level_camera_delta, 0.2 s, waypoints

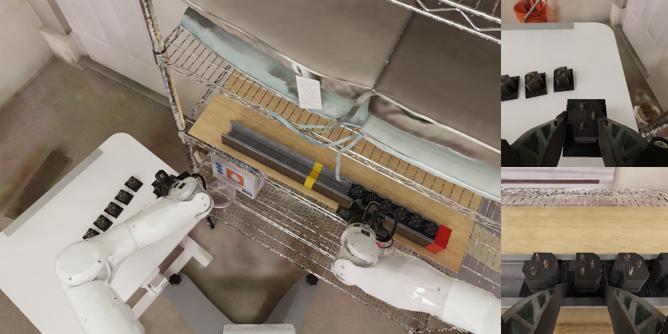R 339 968 334, 39 58 71, 87 1 -49, 39. L -274 1118 457, -54 71 46, 64 -1 77, 29. Camera 1206, 1 90 43, 100 -2 0

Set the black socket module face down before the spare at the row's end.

R499509494497500501499 L490513496500493500486
